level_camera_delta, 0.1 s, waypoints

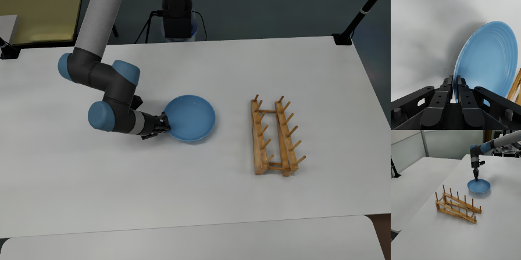R -104 809 384, 50 82 27, 71 -57 42, 5. Camera 864, 1 91 42, 100 -1 0

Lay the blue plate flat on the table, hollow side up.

R495519506502501499495
